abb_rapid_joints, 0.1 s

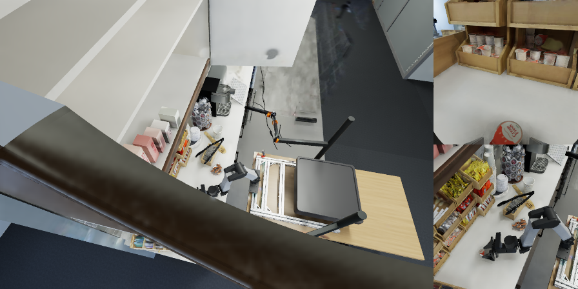R joints 35 124 45 69 13 3, 433 260 222, 92 36 -16, 37 -93 -1, 57. Camera 156 680 1719, 12 -53 -84, -98 -22 0
MoveAbsJ [35.2,123.9,45.3,68.9,13.3,2.5], vmax, fine, tool0;
g_MoveTo 56.9;

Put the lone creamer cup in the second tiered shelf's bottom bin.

MoveAbsJ [34.2,127.4,48.3,68.9,12.1,2.2], vmax, fine, tool0;
g_MoveTo 58.0;
